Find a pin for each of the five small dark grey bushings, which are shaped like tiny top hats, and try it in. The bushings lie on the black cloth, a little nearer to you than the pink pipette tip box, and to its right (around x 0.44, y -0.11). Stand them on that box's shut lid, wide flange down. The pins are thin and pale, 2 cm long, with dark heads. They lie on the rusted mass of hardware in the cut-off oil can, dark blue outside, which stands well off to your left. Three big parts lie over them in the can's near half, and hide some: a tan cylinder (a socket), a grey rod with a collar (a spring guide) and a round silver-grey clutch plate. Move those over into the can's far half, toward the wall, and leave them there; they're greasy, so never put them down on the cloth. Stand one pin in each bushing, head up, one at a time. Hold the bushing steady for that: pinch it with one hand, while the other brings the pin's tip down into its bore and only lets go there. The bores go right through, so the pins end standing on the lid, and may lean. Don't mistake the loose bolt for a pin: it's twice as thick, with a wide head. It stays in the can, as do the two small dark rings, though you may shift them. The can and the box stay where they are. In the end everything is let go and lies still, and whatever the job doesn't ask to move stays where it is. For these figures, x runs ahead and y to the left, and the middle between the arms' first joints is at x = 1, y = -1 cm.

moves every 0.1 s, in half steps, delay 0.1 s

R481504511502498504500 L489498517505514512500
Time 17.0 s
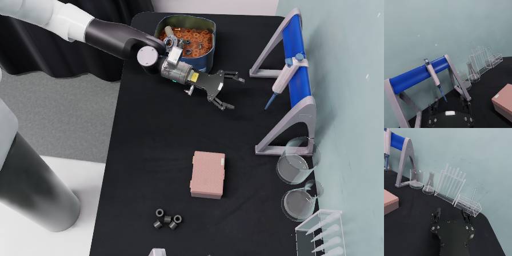C561 R524693264597510520522466409070e382667237 L534686376592505461462536415069e402663431

R464506522505496510500 L480496535510530525500
R454510527505496512500 L478486557518534525500
R454508527505496512500 L480484555520534523500
R454510527505496512500 L480484551521534521500
R454508525505496512500 L482486555523534520500
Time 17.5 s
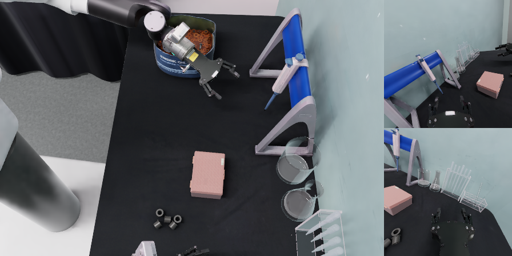C561 R515695270596518524528472408070e376666235 L528686384574529439433533434069e404652443

R452508525505494512500 L480488555525534520500
R454508525505494512500 L482488555527532518500
R454510527505494512500 L482488555529532514500
R452508529505494512500 L480486555527532514500
R452508527503494514500 L480484559527530512500
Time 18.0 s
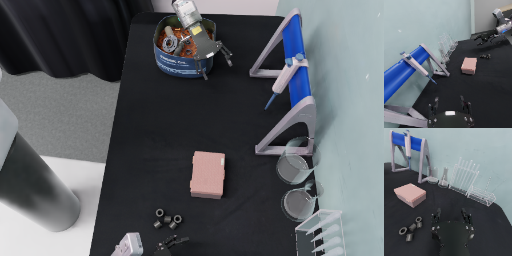C561 R504697276592527529535480408070e369663232 L520685396545555430411531467069e412640449

R454508527503494514500 L480484561528528508500
R454508527503494512500 L475486564526526508500
R452510527503494512500 L473486566526522508500
R452510527503494514500 L471486572526518506500e509448517
R454508527503494514500 L467486576524518506500e502426526
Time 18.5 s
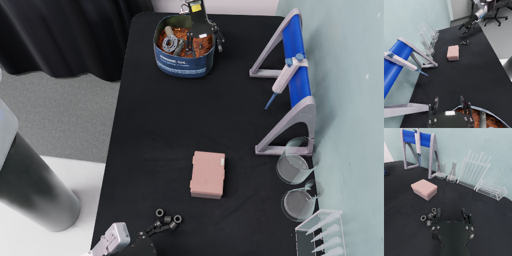C561 R492700283587536535541488410070e363660229 L513683411523574436404527496069e419631450

R456506527503492512500 L458490591522512508500
R454508527503492512500 L455488597521506509500
R454510527503494514500 L451488605519500511500
R452508529503494514500 L450484609517498511500
R454506527503492514500 L448484613517496509500
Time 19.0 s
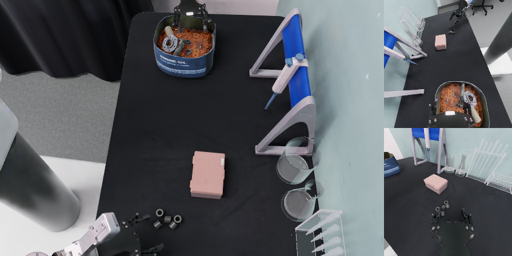C561 R481702290579545541547496412070e359657227 L501681432511584447402518508069e417613456

R454508525503492514500 L446484615517496509500
R473504516501496508500 L467486578512496507500
R490502505 L487490539506498502500
L499494510
hold
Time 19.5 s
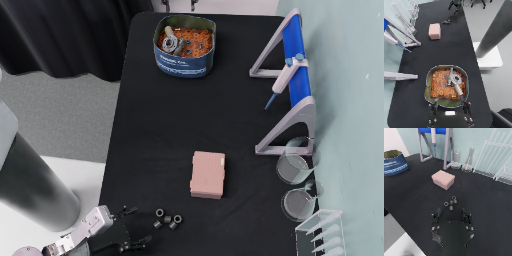C561 R474703294574550544551501414070e358655225 L493679449508589455401512507069e415601457

hold
hold
R516500505487496521500 L495516464520506501487
R533500512473492540500 L489534427540510505487
R557472520469490540500 L487534397544518503478
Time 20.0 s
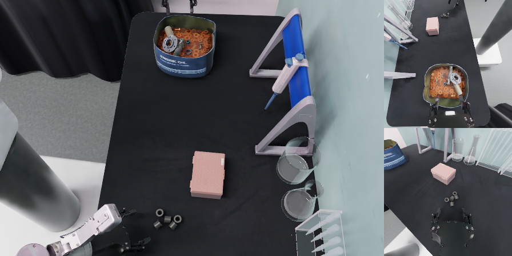C561 R474707294566563541552501415070e364656226 L492681446506594465401509509062e415600457

R561472522471490542500 L487536397546520503485
R561474522471490540500 L485538399546520503477
R561478520467490538500 L485540399548522501484
R554498498457490545489e738296486 L486526437528514502490
R563502482448492553489e742266537 L490512471508508503500
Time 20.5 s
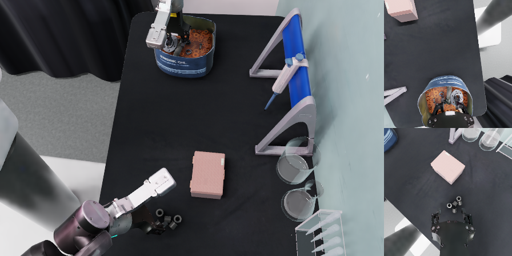C561 R482705303535588532560505420068e402652230 L490690424502600504403501525031e421597453

R572502469442494552476e728250592 L498504502
R581500461436494552482e708240657 L498502502
R593496454435496546473e675254725
R604490449435496542482e626304791
R600474447448500520489e572366734
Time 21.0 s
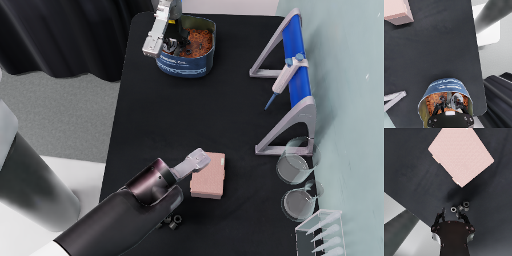C561 R484713308494599510566511425034e438619247 L489691422502600506404500527030e423596452

R596458450462502501500e533416661
R578452469477500488500e509456579
R527482490492498495500
hold
hold
